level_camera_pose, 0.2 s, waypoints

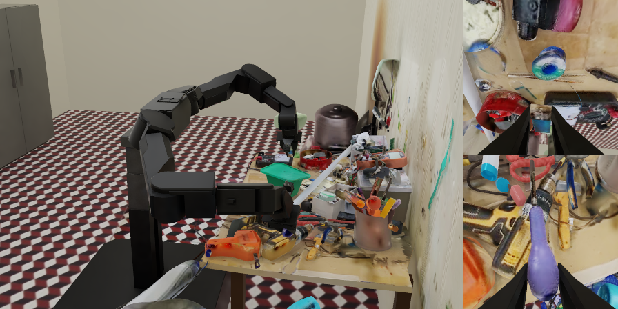R 168 716 1309, 32 84 44, 90 -12 -43, 34. L 249 713 1968, 13 96 25, -97 7 22, 23. Base. Camera 818, 0 34 94, 100 0 0
R542679577532584544590488457034 L562678742513596525403507522023 B500500500

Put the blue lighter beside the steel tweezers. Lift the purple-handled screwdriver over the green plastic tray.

R541678582533584542589486456000 L557678740517596523407508535000
